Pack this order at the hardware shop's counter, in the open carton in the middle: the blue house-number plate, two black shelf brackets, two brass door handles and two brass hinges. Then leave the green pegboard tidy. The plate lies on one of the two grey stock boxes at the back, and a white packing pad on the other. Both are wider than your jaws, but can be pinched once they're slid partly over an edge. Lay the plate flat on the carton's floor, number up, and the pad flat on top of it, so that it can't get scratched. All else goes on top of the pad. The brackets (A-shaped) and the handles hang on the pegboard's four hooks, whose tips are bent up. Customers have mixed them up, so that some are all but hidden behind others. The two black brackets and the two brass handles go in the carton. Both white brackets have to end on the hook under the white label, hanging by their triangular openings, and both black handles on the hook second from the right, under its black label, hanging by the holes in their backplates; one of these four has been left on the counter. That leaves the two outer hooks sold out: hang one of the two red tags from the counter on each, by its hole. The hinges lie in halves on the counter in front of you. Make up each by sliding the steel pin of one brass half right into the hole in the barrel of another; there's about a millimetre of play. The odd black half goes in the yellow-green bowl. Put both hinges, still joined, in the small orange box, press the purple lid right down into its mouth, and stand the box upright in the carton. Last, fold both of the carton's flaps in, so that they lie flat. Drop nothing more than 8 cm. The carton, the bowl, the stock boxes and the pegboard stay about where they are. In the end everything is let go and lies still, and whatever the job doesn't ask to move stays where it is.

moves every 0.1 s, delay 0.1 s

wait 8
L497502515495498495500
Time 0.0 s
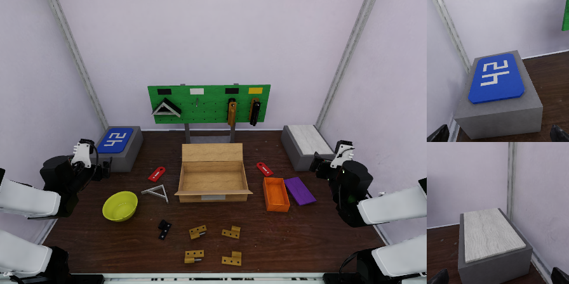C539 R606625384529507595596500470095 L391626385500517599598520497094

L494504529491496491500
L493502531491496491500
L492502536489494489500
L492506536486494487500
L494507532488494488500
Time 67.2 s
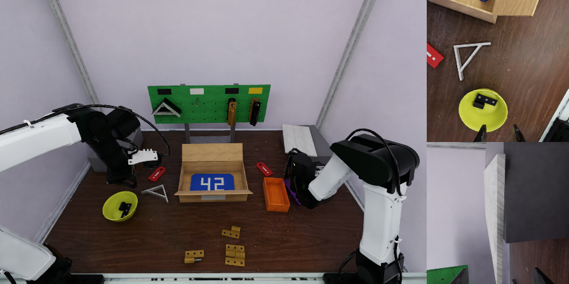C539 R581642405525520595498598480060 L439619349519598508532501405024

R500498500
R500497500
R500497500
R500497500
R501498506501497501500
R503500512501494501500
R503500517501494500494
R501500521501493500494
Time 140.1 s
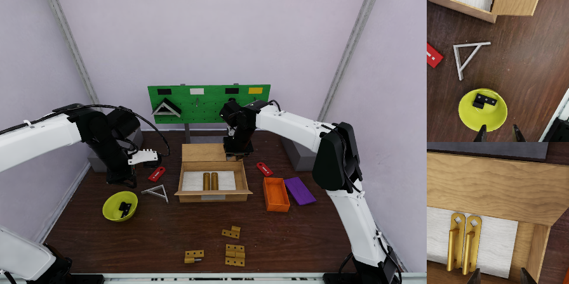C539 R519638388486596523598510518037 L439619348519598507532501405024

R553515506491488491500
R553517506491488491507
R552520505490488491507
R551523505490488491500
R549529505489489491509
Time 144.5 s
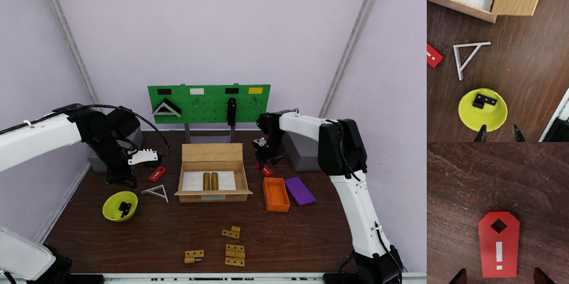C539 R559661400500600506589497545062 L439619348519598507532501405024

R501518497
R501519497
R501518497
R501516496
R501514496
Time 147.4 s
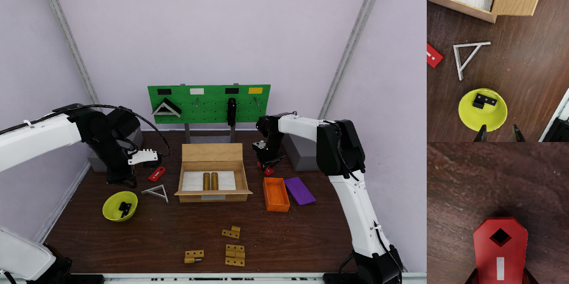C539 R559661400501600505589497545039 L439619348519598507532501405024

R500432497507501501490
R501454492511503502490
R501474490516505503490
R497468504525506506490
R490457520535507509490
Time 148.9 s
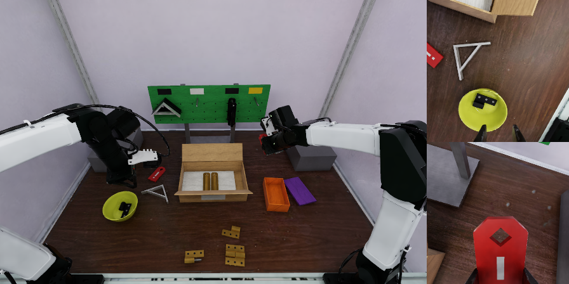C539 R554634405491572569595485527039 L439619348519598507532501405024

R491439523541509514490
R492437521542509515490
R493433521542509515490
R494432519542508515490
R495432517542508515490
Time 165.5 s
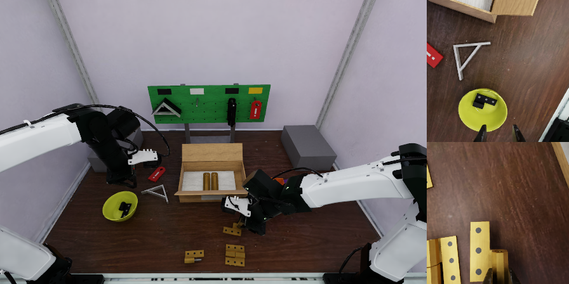C539 R520657332451586514523497597015 L439619348519598507532501405024

R475500468499488499490
R473503471499489499490
R471500475500490501490
R467497475500489502490
R467496478500490504490
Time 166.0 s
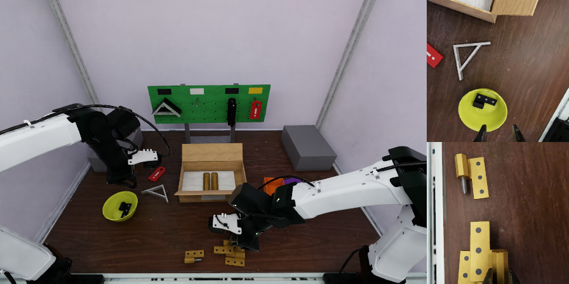C539 R512659318452588504506498600015 L439619348519598507532501405024

R467495481500491504490
R473495486500493504490
R475497492500495505490
R476498496501497506490
R476500498501497506490
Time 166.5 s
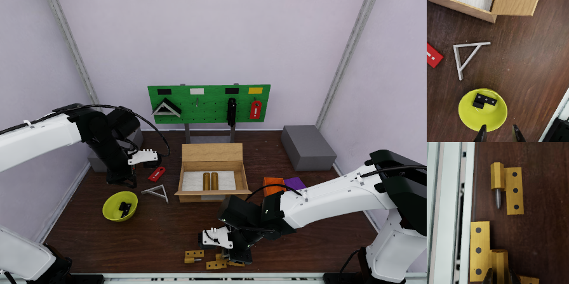C539 R506662311454589499496499600015 L439619348519598507532501405024

R477498499501498506490
R477496501501498506490
R478495503501499507490
R479497503501499506490
R481500503501499505490
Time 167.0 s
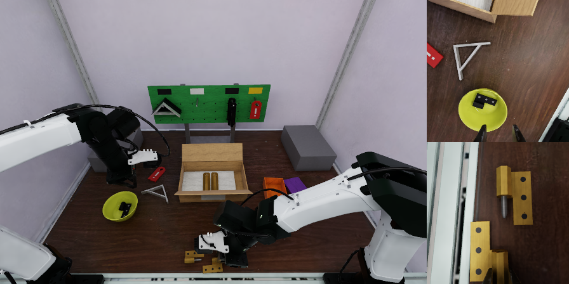C539 R504665310453588498495499600015 L439619348519598507532501405024

R483501502500500504490
R486501502500500503490
R490500502
R493500501
R493500501
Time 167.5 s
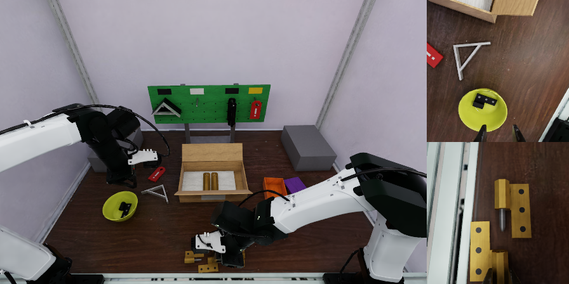C539 R501665310450586499494498600015 L439619348519598507532501405024

R493500501
R493500501
R494500501
R496500501
hold
hold
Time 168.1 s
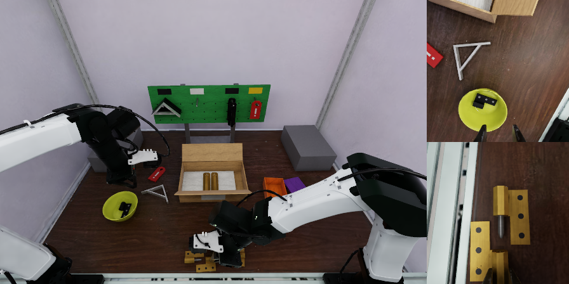C539 R499665310449586499494498600015 L439619348519598507532501405024

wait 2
R499501499
R498501499500501500490
R495501499
R494501500
R493501500
R493501500
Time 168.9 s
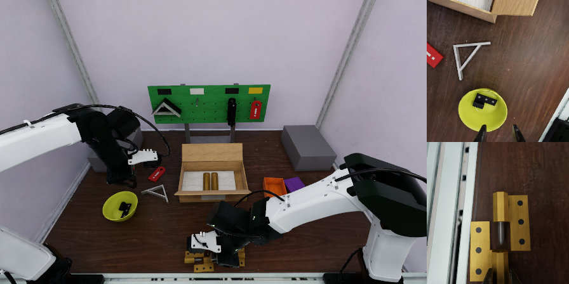C539 R497665310449586498495499600015 L439619348519598507532501405024

R494501500
R494501499
R497501499
hold
R502501500
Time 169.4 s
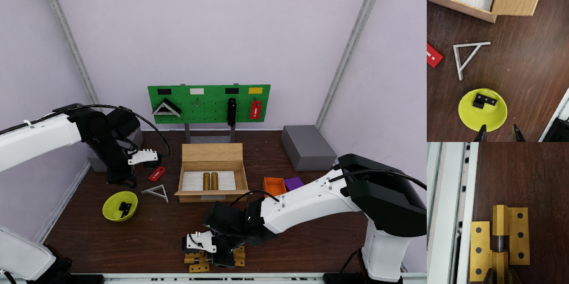C539 R494665310448585498495499600015 L439619348519598507532501405024

R503501500
R503501500
R503501500
R502501500
R503501500
R503501500
R502501500
R502501500
R502501500
R502501500
hold
R497500500
R493500500500501499490
R490500500
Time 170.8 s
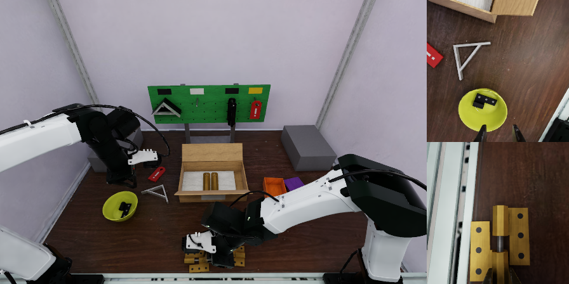C539 R494665310449586499495499600015 L439619348519598507532501405024

R491501500
R491501500
R491501500500501501490
R488501500
R488501499500502501490
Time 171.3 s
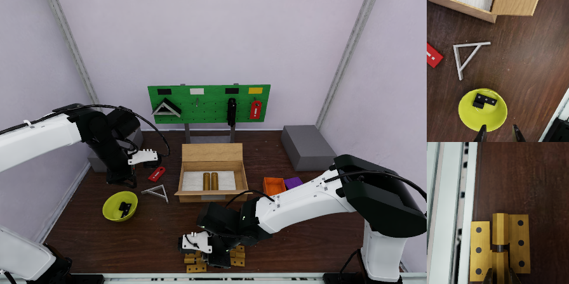C539 R492665310450587499496499600015 L439619348519598507532501405024

R491501500
R494501500
R496501500
R496501500
R496501500
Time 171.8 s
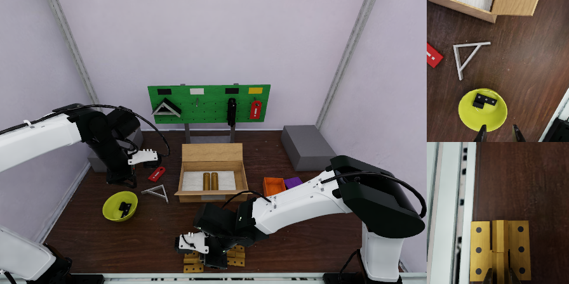C539 R490665310450587499497499600015 L439619348519598507532501405024

R496501500
R496501500
R497501500
R497501501
R498501501
hold
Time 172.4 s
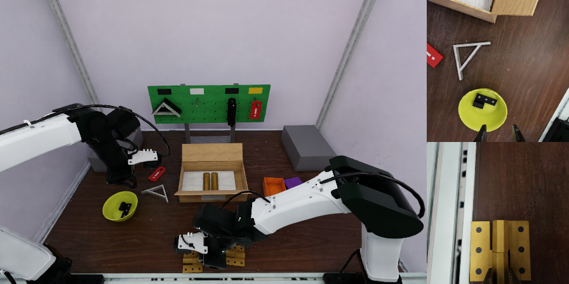C539 R489665310450586500498499600015 L439619348519598507532501405024

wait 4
R501498500
R502496499
R502496499
R502496499
R502496499500500500514
R502496499500500500511
R502497499500500500509
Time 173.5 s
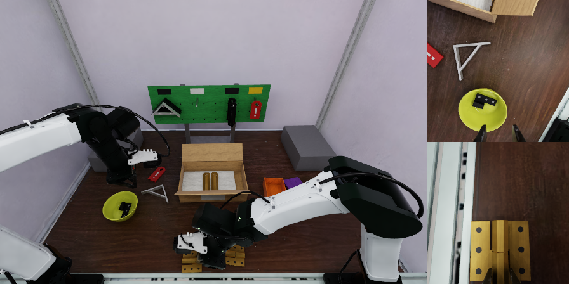C539 R489665310449586500498499600020 L439619348519598507532501405024

R501496499
R500496500
R500496500
R499490500
R498486500
R498467500
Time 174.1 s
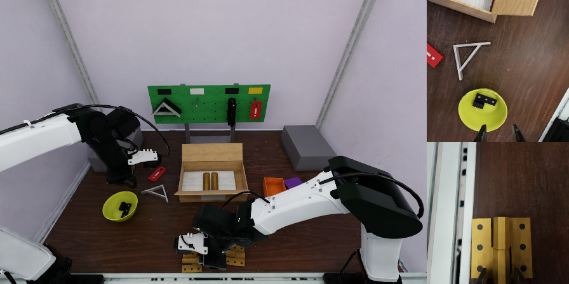C539 R490666309451587499498499600025 L439619348519598507532501405024

R497447501
R488446502502500499500
R481454502503500496500
R484475501502500493500
R496501499501501490505
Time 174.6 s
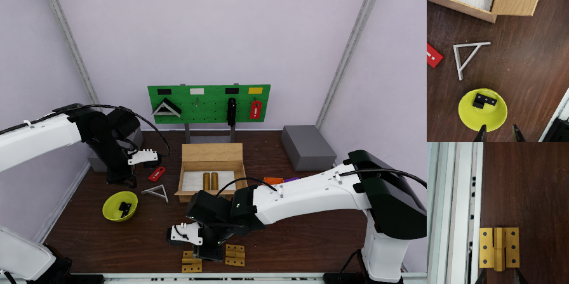C539 R485651310450587501497497600025 L439619348519598507532501405024

R505519499500501488505
R505521501500502489500
R498513501500501493500
R492507502501501497500
R492506502501501498500
